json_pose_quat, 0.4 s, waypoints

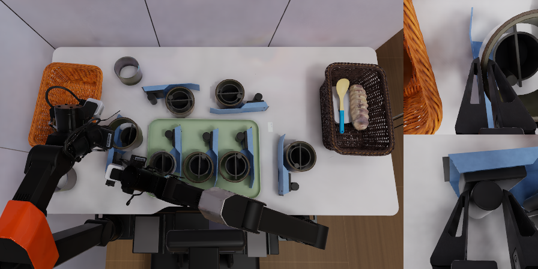R 205 271 45, 34 76 -55, 94 -30 16, 28. L 310 293 115, 44 -12 -89, -27 -96 0, 6. Camera 145 4 847, 20 1 -98, 1 -100 -1
{"right": {"position": [0.205, 0.271, 0.045], "rotation": [0.219, -0.688, -0.551, -0.419], "gripper": 0.028}, "left": {"position": [0.310, 0.293, 0.115], "rotation": [0.031, 0.962, -0.133, 0.235], "gripper": 0.006}}

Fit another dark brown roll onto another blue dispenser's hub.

{"right": {"gripper": 0.000}, "left": {"position": [0.311, 0.291, 0.112], "rotation": [0.031, 0.961, -0.134, 0.239], "gripper": 0.000}}
